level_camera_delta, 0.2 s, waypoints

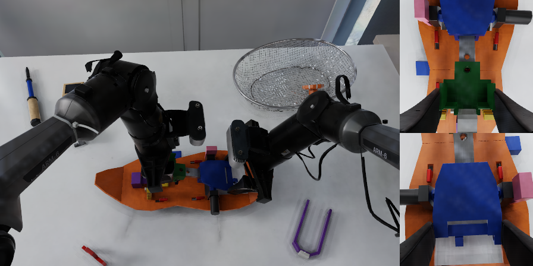R 66 591 299, -58 82 -2, -4 0 100, 66. L -63 538 291, 15 99 0, 7 -1 -100, 51. Camera 643, 0 83 56, 100 0 0

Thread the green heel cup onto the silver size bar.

R500500500500500500459 L502503502501500500458
